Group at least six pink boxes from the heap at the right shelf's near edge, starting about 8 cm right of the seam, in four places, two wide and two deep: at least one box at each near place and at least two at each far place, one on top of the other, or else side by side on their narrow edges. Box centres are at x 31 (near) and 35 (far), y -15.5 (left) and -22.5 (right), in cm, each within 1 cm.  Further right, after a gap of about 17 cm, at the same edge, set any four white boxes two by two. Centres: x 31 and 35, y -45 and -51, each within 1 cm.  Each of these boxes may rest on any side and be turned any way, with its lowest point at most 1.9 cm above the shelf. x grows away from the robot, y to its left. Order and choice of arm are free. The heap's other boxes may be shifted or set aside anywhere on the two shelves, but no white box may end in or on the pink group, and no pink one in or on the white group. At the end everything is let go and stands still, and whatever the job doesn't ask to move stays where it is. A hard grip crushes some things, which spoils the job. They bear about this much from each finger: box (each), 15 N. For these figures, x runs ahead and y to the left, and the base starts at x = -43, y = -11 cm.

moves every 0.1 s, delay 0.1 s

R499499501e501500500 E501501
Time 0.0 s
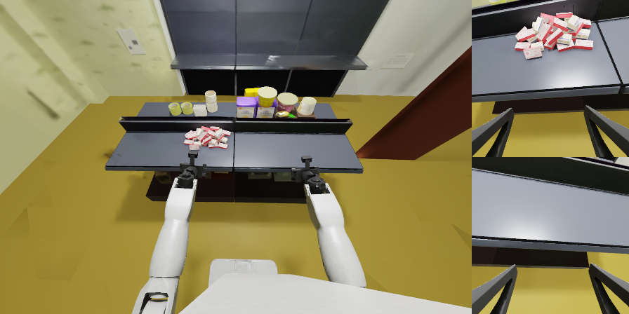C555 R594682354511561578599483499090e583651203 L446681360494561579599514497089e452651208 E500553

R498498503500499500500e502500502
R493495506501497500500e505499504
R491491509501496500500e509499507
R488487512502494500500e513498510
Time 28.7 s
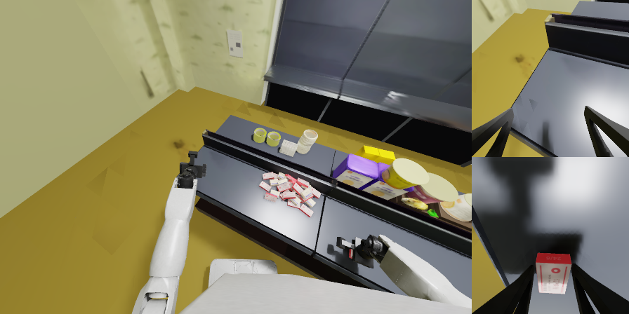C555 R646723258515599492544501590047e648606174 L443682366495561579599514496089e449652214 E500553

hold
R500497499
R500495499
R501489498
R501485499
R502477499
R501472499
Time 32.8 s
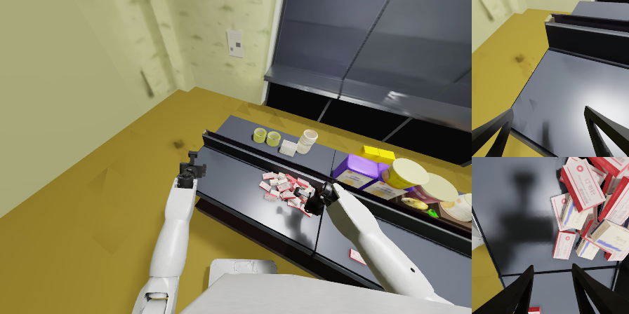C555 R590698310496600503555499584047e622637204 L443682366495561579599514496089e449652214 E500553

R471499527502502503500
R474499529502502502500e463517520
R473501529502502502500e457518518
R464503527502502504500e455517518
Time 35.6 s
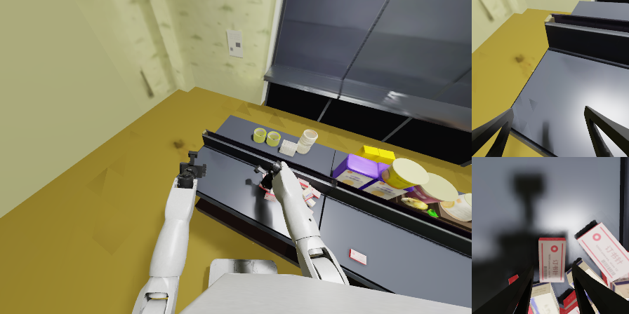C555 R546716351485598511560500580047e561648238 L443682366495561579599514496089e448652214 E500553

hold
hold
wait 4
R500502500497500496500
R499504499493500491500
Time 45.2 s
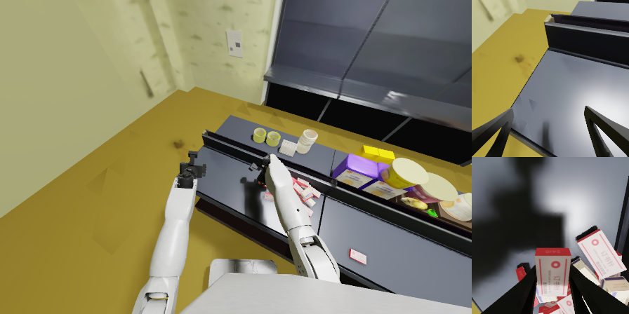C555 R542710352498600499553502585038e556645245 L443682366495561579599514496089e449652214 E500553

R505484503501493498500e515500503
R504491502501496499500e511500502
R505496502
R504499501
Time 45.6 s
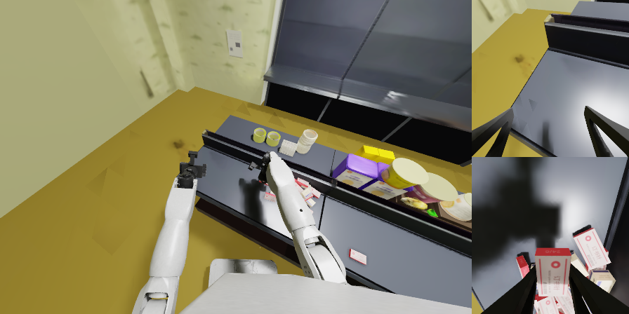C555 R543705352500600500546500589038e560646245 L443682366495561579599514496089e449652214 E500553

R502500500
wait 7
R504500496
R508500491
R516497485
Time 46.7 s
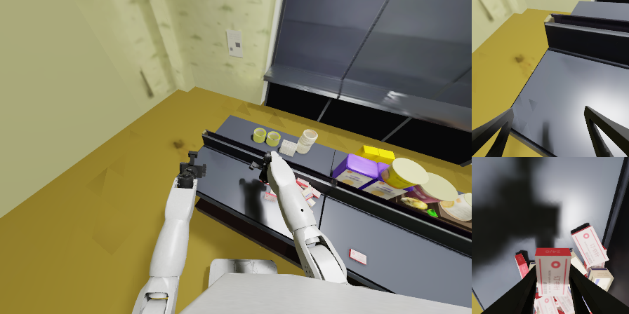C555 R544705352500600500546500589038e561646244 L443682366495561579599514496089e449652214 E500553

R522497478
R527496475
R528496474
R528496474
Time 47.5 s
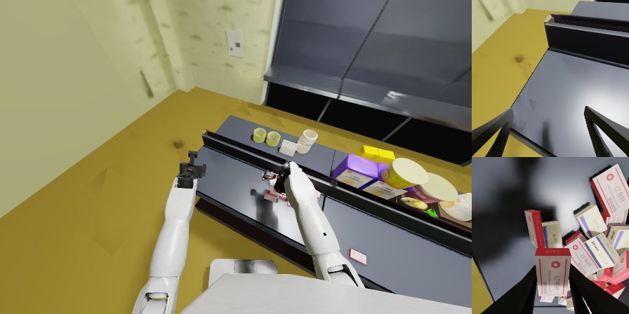C555 R562700334500600500546500589038e574650226 L443682366495561579599514496089e449652214 E500553

R526499473
R526499473
R527499473
R527501473
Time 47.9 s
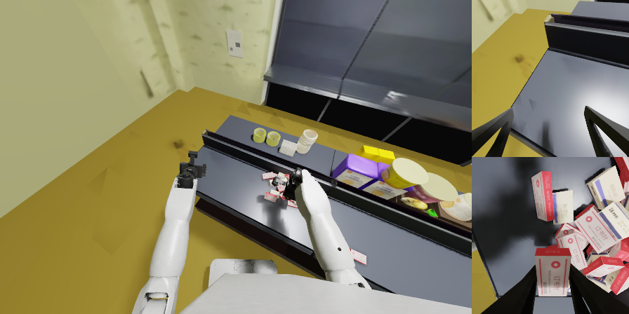C555 R572700324500600500546500589038e580651216 L443682366495561579599514496089e449652214 E500553

R526501473
R526501473
R526501473e528494474
R526502473e531492474
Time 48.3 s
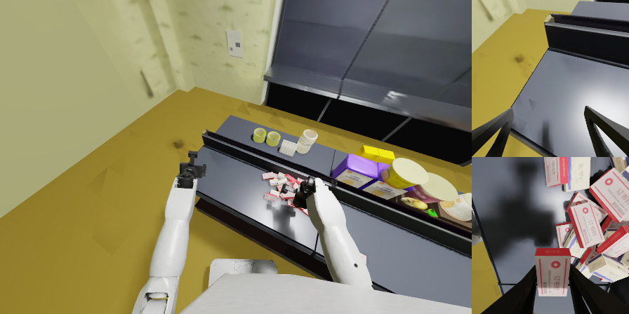C555 R581699314499600500546501589038e587650206 L443682366495561579599514496089e449652214 E500553

R531502474
R530502474
R526502473499499500500
R523502472e530487474
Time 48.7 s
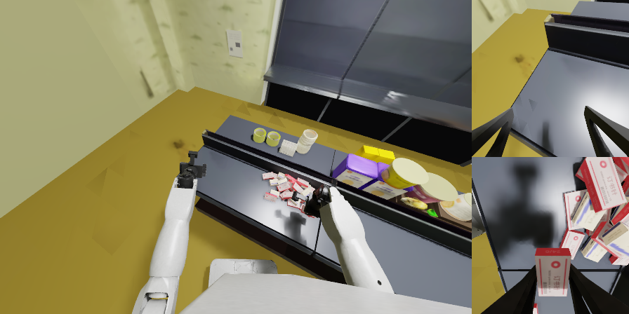C555 R593700304500600500546500589038e596647196 L443682366495561579599514496089e449652214 E500553

R525502473e535484474
R532502473
R532503474
R525505473e522484474
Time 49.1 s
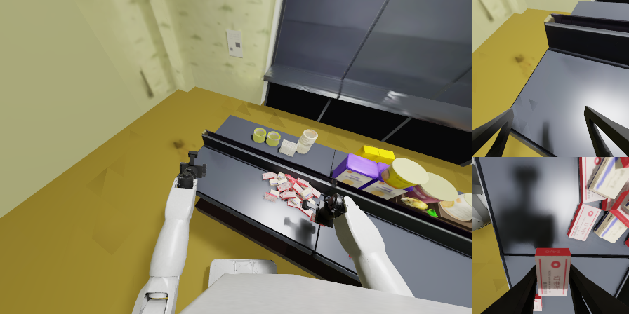C555 R603700294500600499545501589038e606642186 L443682366495561579599514496089e449652214 E500553

R521506472e525482474
R528504472
R531503474
R525505473
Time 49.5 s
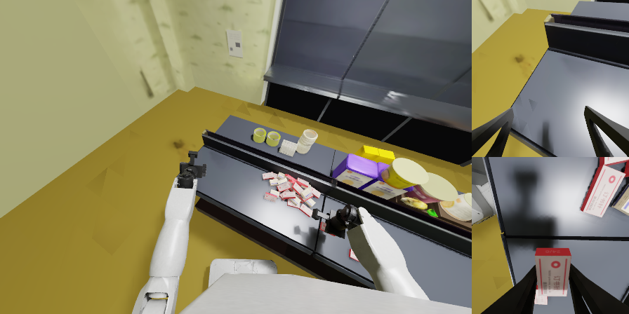C555 R612702284500600499545501589038e613637177 L443682366495561579599514496089e449652214 E500553

R523508472e515482475
R523510471e515481477
R528509472
R528510474
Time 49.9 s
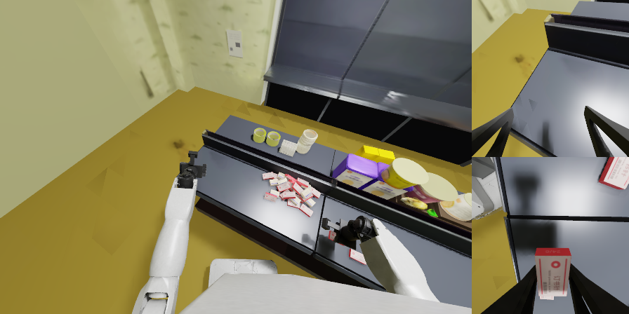C555 R621704274499600499545501589038e616631168 L443682366495561579599514496089e449652214 E500553

R521511475
R512508482
R507511488
R506513492
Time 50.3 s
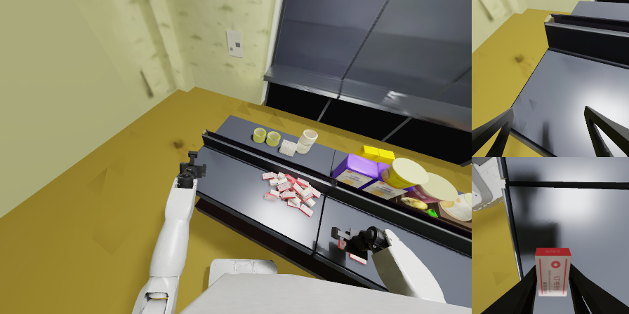C555 R629708266500600498545502589038e617627162 L443682366495561579599514496089e449652214 E500553

R505512493
R502511496
R500511499
R499510501
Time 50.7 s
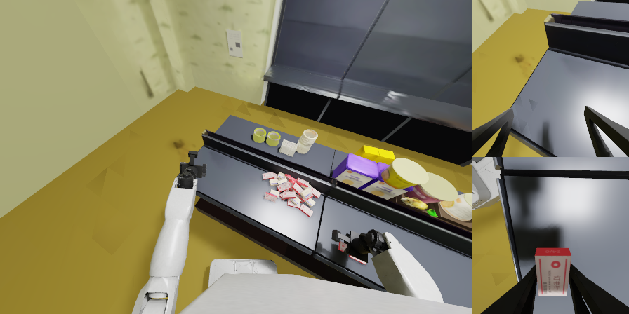C555 R631712264500600499545501589038e617628162 L443682366495561579599514496089e449652214 E500553

R497509502e501500502
R498507502e502500502
R499508500
R502507501
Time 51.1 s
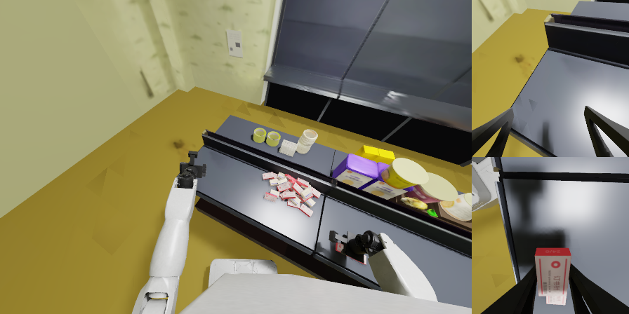C555 R629715264499600498544502590038e616628162 L443682366495561579599514496089e449652214 E500553

R501505502
R499502501
R498501501
hold
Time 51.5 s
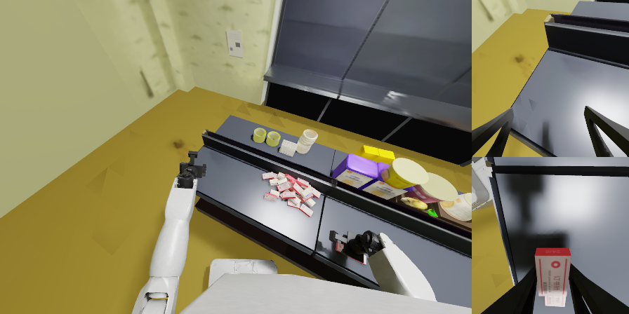C555 R630717264500600498545501589038e616628163 L443682366495561579599514496089e449652214 E500553

hold
R500502501
R501503501500499499500
R501507501
R500510501
R501511501
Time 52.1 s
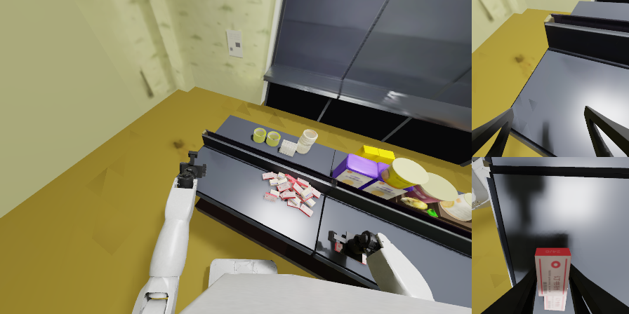C555 R630719264500600498544501590038e616629163 L443682366495561579599514496089e449652214 E500553

R502511501
R501509500
R500507499
R500503500501500500511
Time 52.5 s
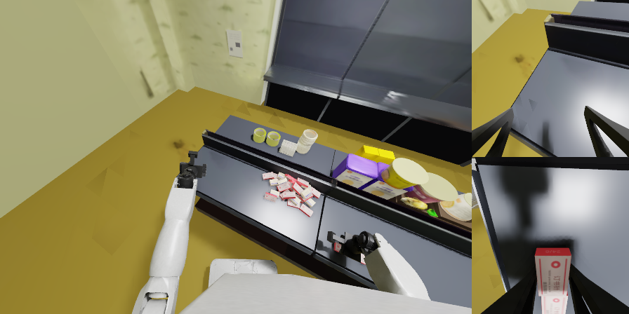C555 R631722264500600498544501590038e616630165 L443682366495561579599514496089e449652214 E500553

R499501500501500500511
R499501500500500500507
hold
hold
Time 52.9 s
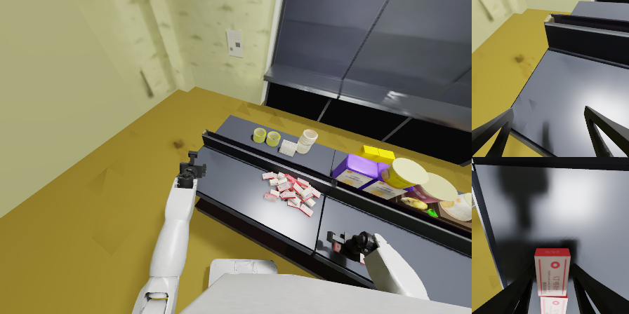C555 R631723265500600499544500590048e615630164 L443682366495561579599514496089e449652214 E500553

hold
R501498498
R502495497
R501490498
R501485498
R500477499
R502472499
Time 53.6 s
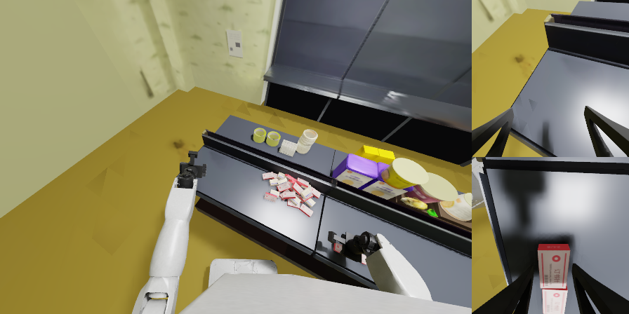C555 R630719264500600499544500590048e616629163 L443682366495561579599514496089e449652214 E500553

R503476500e515488495
R501483499e513490497
R501491499
R501497498
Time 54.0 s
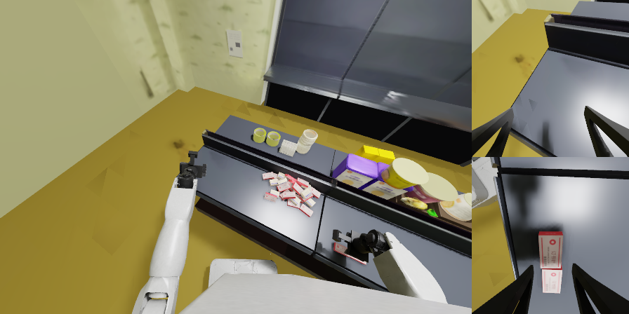C555 R631710265501600500544500590048e620626161 L443682366495561579599514496089e449652214 E500553

hold
hold
hold
hold
hold
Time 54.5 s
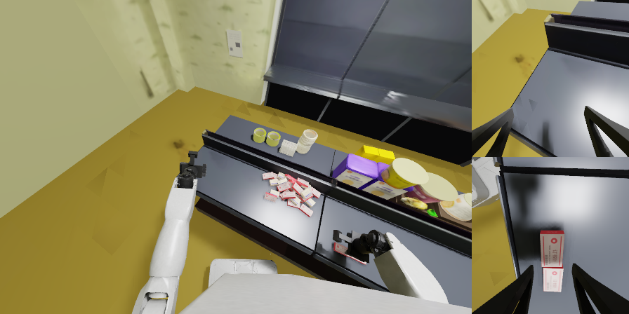C555 R631710264501600499544500590048e620625161 L443682366495561579599514496089e449652214 E500553

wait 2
R497498506501498500500
R495496511502495500500
R491491521503490500507
R488487529505486499507
R487485535506484499500
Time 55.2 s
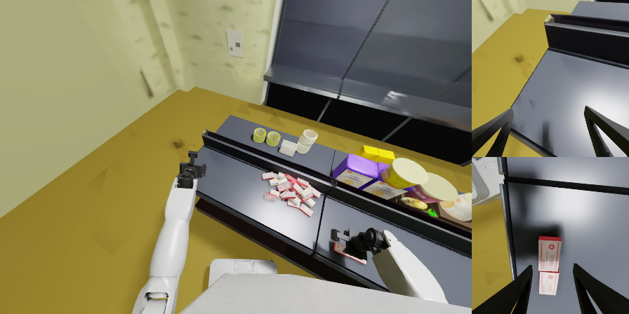C555 R628709268500600501536499593052e622625163 L443682366495561579599514496089e449652214 E500553

R488485535506483499500
R487487536506483499500e521496524
R487486537506483499500e521495526
R488487537506482499500
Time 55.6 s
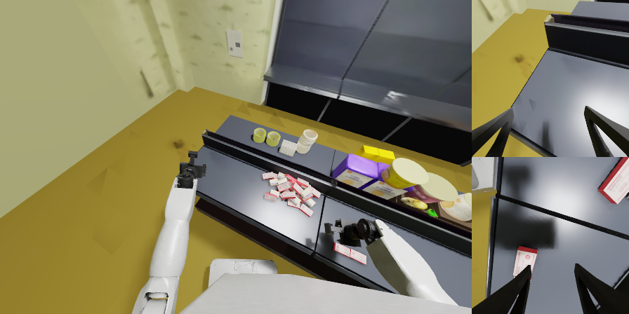C555 R622704280499600508513493599054e628625170 L443682366495561579599514496089e449652214 E500553

R489487538506483499500
R488488537506483499500
R487489537506483500500
R488489537506483500500
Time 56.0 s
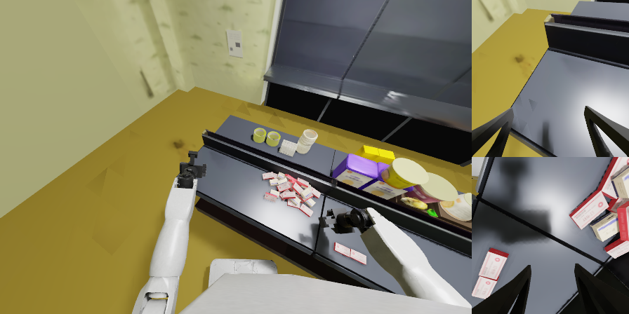C555 R616700293496599514489485598054e634624180 L443682366495561579599514496089e449652214 E500553

R488489537506483499500e514496532
R487489538506483499500e514495533
R488489538506482499500
R489489539506484499500
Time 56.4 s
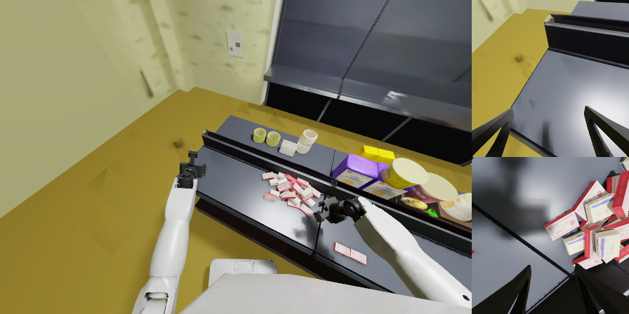C555 R609698305491598519465479591054e638623191 L443682366495561579599514496089e449652214 E500553

R488489539506485499500
R485493537505488500500
R486494535504492500500
R492495525503496500500e498502522
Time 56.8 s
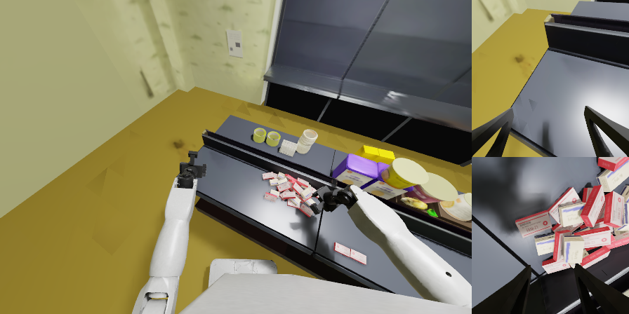C555 R605695319488597523449474582054e638625202 L443682366495561579599514496089e449652214 E500553

R491502519502497501500e497503518
R494507515
R497507513500498500500
R495506511
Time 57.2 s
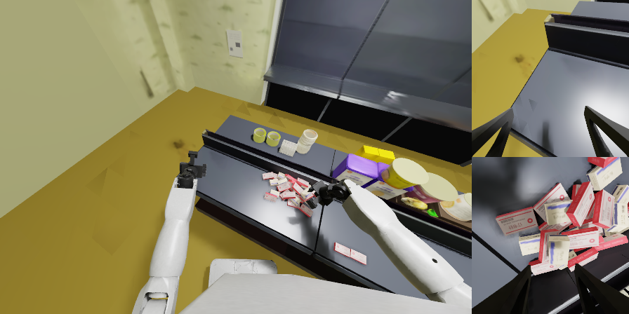C555 R602697325487596524446473579054e637626208 L443682366495561579599514496089e449652214 E500553

R496508507
R497509504
R498508503
R497507504
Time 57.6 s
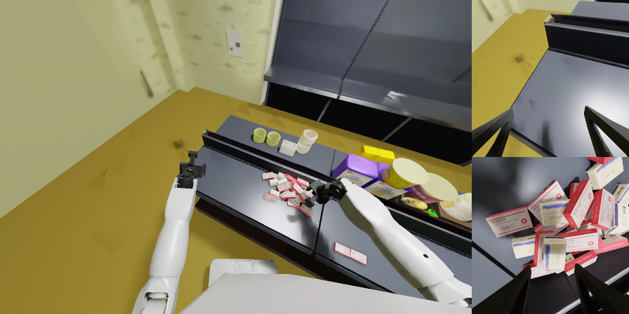C555 R601699327487596524445473579054e635628210 L443682366495561579599514496089e449652214 E500553

R497506505
R498507504
R498505503
R499503502
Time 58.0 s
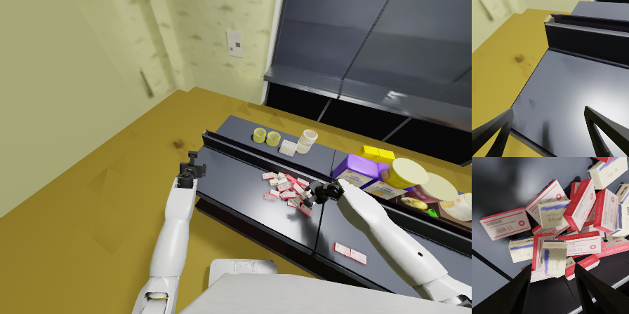C555 R601702328487596524445472579054e634629211 L443682366495561579599514496089e449652214 E500553

R498500502
R499500502
R499500502
R499500502
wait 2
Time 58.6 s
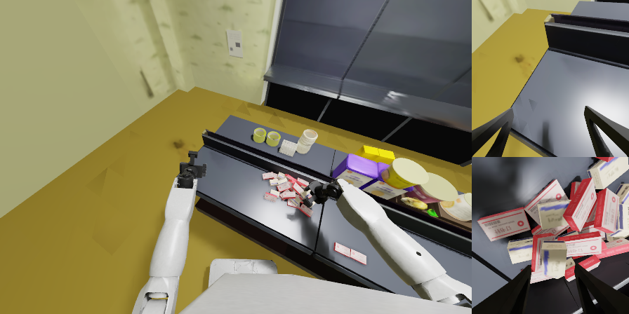C555 R601702328486596524445472579054e633629212 L443682366495561579599514496089e449652214 E500553

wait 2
R500501501
R499502502
R499506503
R498509504
R498513504
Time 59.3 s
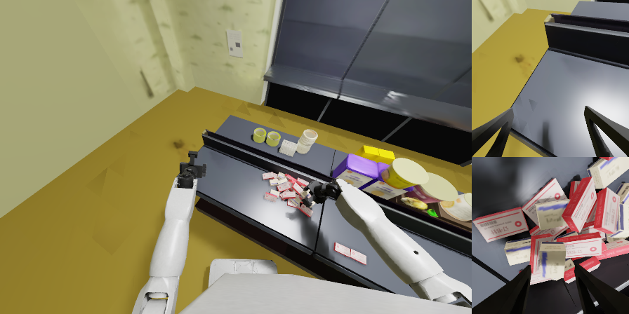C555 R600704329486596525445472578054e633630212 L443682366495561579599514496089e449652214 E500553

R497514504
R498512503
R499509503
R500504502500500500495
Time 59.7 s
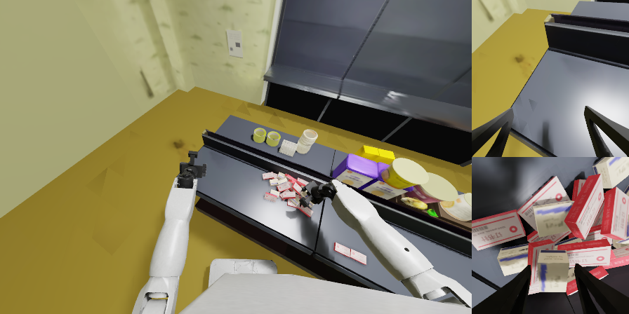C555 R600709330486596524445472579054e630631214 L443682366495561579599514496089e449652214 E500553

R500501501500500500495
R500500500500500500494
R500499500501500500494
R500499500501500500494
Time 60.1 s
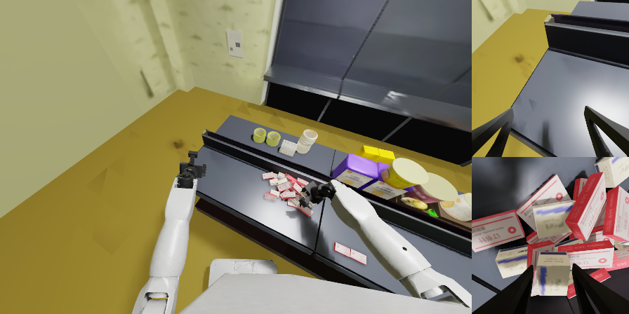C555 R600710331486596525445472578046e630632214 L443682366495561579599514496089e449652214 E500553

R501500499500501500494
R501500499500500500494
R500500499500500500494
hold
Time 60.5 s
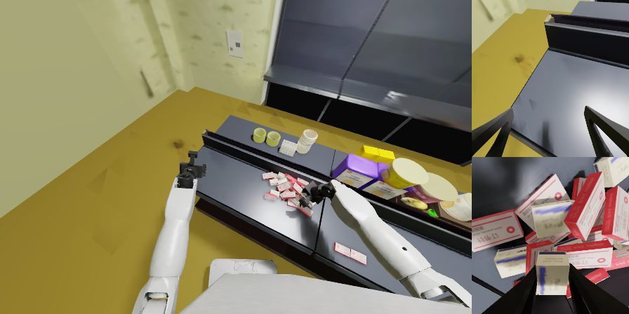C555 R599710331486596525445472578037e630632214 L443682366495561579599514496089e449652214 E500553

hold
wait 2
R501498499
R503496498499501500500
R503490499
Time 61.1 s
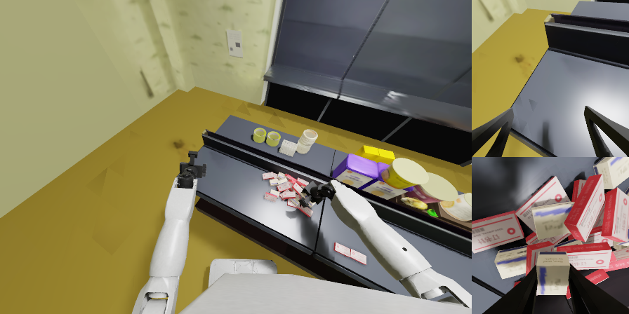C555 R599710331486596525445472578036e630632214 L443682366495561579599514496089e449652214 E500553

R503484501
R502475504499501498500
R502470505497503497500e511491509
R499468505495504497500e509492514
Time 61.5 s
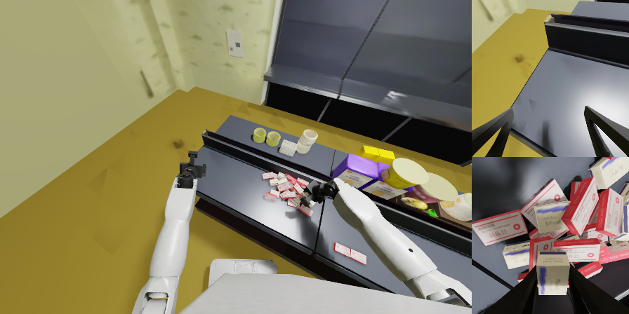C555 R599704329488597522446475580036e631631214 L443682366495561579599514496089e449652214 E500553

R501466506493505496500
R501474506495505497500
R499481506497504499500
R500491504
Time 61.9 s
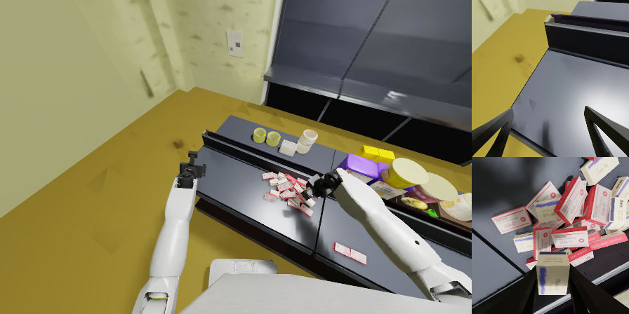C555 R600693330494599514450485585036e633629219 L443682366495561579599514496089e449652214 E500553

R499497501
R498499501
hold
R499499502
R499499502
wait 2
